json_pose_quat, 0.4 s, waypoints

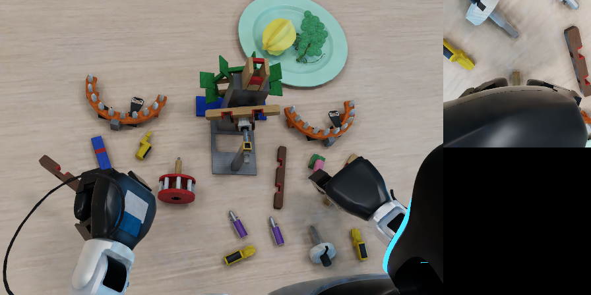R 229 -141 37, 10 -7 -99, 62 79 1, 24, tips -33 70 132, -35 100 126, -59 42 53. L 195 256 114, 31 39 -87, 77 -63 -1, 13, tips 23 74 117, 24 94 119, 54 44 49. Camera 6 210 728, 41 -20 -89, -6 -98 19
{"right": {"position": [0.229, -0.141, 0.037], "rotation": [0.060, 0.326, 0.943, -0.016], "gripper": 0.024, "thumb": [-0.033, 0.070, 0.132], "index": [-0.035, 0.100, 0.126], "middle": [-0.059, 0.042, 0.053]}, "left": {"position": [0.195, 0.256, 0.114], "rotation": [0.114, -0.874, -0.413, -0.231], "gripper": 0.013, "thumb": [0.023, 0.074, 0.117], "index": [0.024, 0.094, 0.119], "middle": [0.054, 0.044, 0.049]}}

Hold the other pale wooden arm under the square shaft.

{"right": {"position": [0.231, -0.143, 0.009], "rotation": [0.061, 0.325, 0.943, -0.020], "gripper": 0.021, "thumb": [-0.034, 0.070, 0.132], "index": [-0.035, 0.101, 0.126]}, "left": {"rotation": [0.114, -0.874, -0.412, -0.230], "gripper": 0.000, "index": [0.024, 0.095, 0.119]}}
